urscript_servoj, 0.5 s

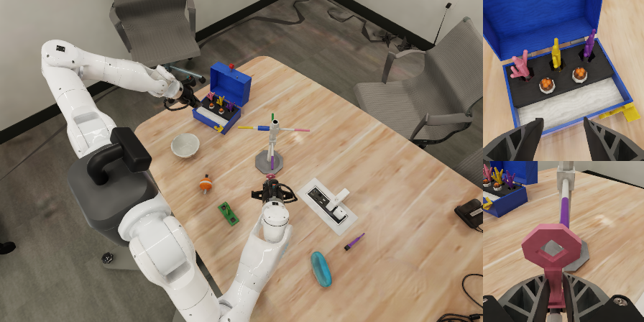R joints -92 -44 80 -115 28 33 32, 427 -120 158, 53 67 -51, 78 -62 0, 12. L joints -77 -17 102 -115 -115 21 21, 430 381 165, 57 -2 -82, -3 -100 0, 35. Camera 44 -447 1146, 31 41 -86, 79 -61 0
servoj([-1.6113, -0.7619, 1.4024, -2.0097, 0.4970, 0.5798, 0.5660]) # right
rq_move(219) # right
servoj([-1.3373, -0.2972, 1.7850, -1.9991, -2.0048, 0.3698, 0.3607]) # left
rq_move(147) # left

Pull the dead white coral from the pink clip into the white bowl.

servoj([-1.4062, -0.6444, 1.2706, -1.9195, 0.4450, 0.4994, 0.8502]) # right
rq_move(255) # right
rq_move(142) # left
